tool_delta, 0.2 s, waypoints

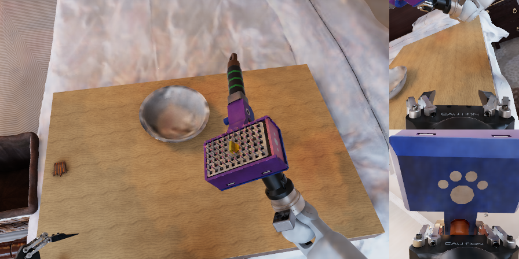R 106 585 375, -52 -64 56, 80 -60 6, 42. L -266 746 139, 79 46 41, 21 42 -88, 73. Camera 977, 0 85 53, 100 0 0

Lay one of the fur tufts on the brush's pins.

R500500500500500500487 L474512485505496487501
